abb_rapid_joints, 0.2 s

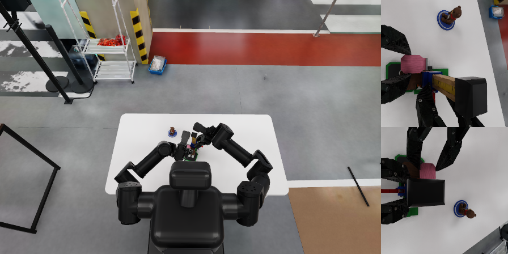R joints -49 -30 56 -98 -11 61 48, 506 -40 99, 17 48 -86, 96 -29 3, 28. L joints -33 23 -45 -103 94 57 71, 464 23 82, 50 -13 -85, -28 -96 -2, 39. Camera -189 -4 1384, 54 0 -84, 1 -100 1
T_ROB_R: MoveAbsJ [-49.2,-30.3,55.8,-97.7,-10.5,60.8,47.5], vmax, fine, tool0;
T_ROB_R: g_MoveTo 27.8;
T_ROB_L: MoveAbsJ [-33.1,22.6,-45.4,-103.0,93.6,57.1,71.3], vmax, fine, tool0;
T_ROB_L: g_MoveTo 39.3;

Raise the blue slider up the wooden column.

T_ROB_R: g_MoveTo 0.0;
T_ROB_L: MoveAbsJ [-33.1,22.3,-45.6,-102.8,93.6,57.1,71.4], vmax, fine, tool0;
T_ROB_L: g_MoveTo 0.0;
